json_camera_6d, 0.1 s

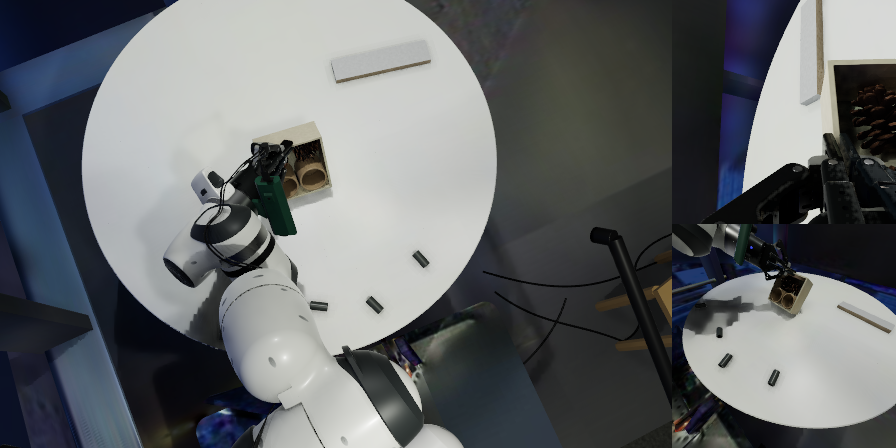R -98 -151 1146, 46 -68 57, 15 69 71, 6. Camera 1212, 0 -25 -97
{"arm": {"position": [-0.098, -0.151, 1.146], "rotation": [0.873, 0.243, -0.422, 0.150, 0.691, 0.707], "gripper": 0.006}}

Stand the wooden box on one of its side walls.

{"arm": {"position": [-0.098, -0.143, 1.127], "rotation": [0.897, 0.333, -0.292, 0.099, 0.490, 0.866], "gripper": 0.000}}
